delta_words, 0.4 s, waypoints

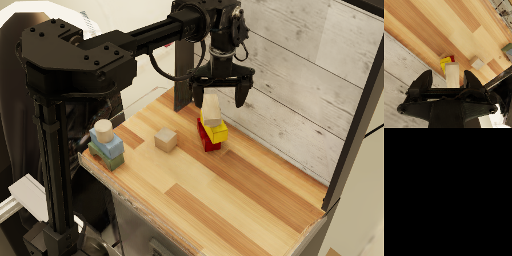R 42 530 545, 0 100 -1, -100 0 -3, 52. Camera 677, 0 74 67, 100 0 0

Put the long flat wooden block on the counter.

R left 10 down 8 away 21 tipaway 1 ccw 4 tipright 1
